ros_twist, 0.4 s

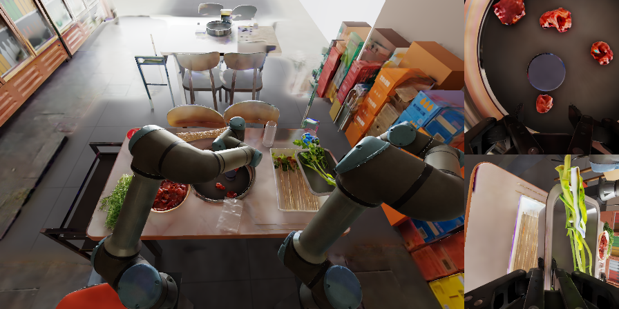R 464 -442 245, -10 67 -74, -11 73 67, 11. L 645 7 49, 0 0 -100, 46 89 0, 71. Camera -119 43 1036, 65 -1 -76, 0 -100 2

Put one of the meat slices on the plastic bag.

right_twist: {linear: {x: 0.000, y: 0.000, z: 0.000}, angular: {x: 0.00, y: 0.00, z: 0.00}}
right_gripper: {position: 0.000}
left_twist: {linear: {x: 0.000, y: -0.001, z: -0.041}, angular: {x: 0.00, y: 0.00, z: 0.00}}
left_gripper: {position: 0.054}
